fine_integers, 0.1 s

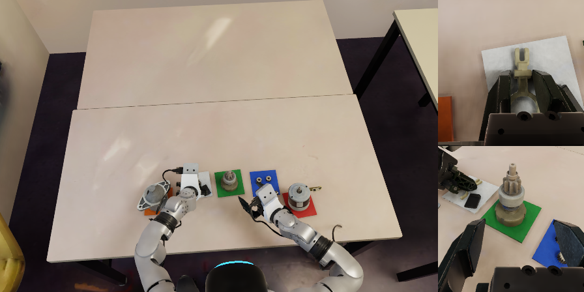R 352 -72 98, 76 55 -36, 58 -81 -1, 71. L 429 110 15, 63 -4 -78, -7 -100 -1, 23. Camera -18 41 1085, 48 -2 -88, -5 -100 0
35185,-7162,9830,-22250,-7045,-15191,7090,42911,11008,1506,29438,-1093,10441,2250

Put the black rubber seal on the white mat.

35187,-7149,9842,-22243,-7048,-15195,7154,42989,10845,2442,29356,-1070,10522,2398
